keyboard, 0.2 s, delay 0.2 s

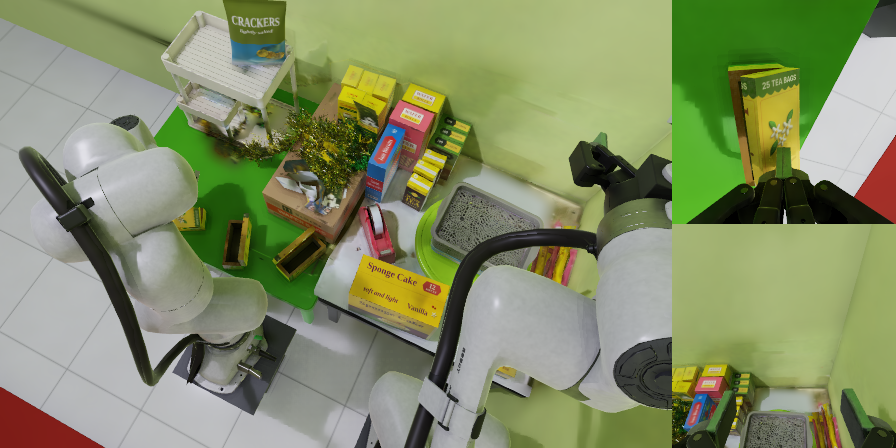R 379 498 305, 39 42 82, 90 0 -43, 91. L -464 1171 521, 0 98 -20, 2 -20 -98, 0. Camera 1239, 0 92 39, 100 0 0

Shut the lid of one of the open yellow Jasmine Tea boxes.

L> f4 w4 i2
